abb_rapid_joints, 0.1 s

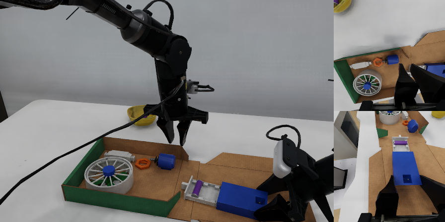R joints -10 129 -39 -91 -46 4, 271 -180 24, 10 69 -71, 99 -15 0, 64. L joints -41 129 -93 6 50 -34, 366 12 93, 13 -7 -99, -17 -98 5, 23. Camera -167 -73 435, 88 18 -45, 20 -98 0
T_ROB_R: MoveAbsJ [-9.5,128.8,-39.2,-90.9,-45.5,3.9], vmax, fine, tool0;
T_ROB_R: g_MoveTo 63.8;
T_ROB_L: MoveAbsJ [-40.7,129.0,-93.3,5.7,50.0,-33.9], vmax, fine, tool0;
T_ROB_L: g_MoveTo 23.4;

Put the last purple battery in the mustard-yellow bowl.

T_ROB_R: g_MoveTo 23.4;
T_ROB_L: MoveAbsJ [-48.5,130.0,-91.1,4.1,49.8,-42.0], vmax, fine, tool0;
T_ROB_L: g_MoveTo 20.6;
